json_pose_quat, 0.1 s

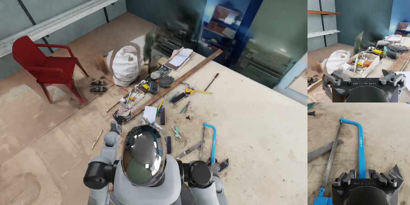R 183 -449 17, 68 -32 -66, -29 -94 17, 33. L 542 219 102, 95 -14 -28, -14 -99 3, 102. Camera -147 -31 1220, 56 1 -83, 1 -100 -1
{"right": {"position": [0.183, -0.449, 0.017], "rotation": [0.136, 0.905, -0.099, 0.391], "gripper": 0.033}, "left": {"position": [0.542, 0.219, 0.102], "rotation": [0.052, 0.797, -0.047, 0.599], "gripper": 0.102}}

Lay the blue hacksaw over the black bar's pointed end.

{"right": {"position": [0.184, -0.451, 0.015], "rotation": [0.137, 0.905, -0.099, 0.391]}}
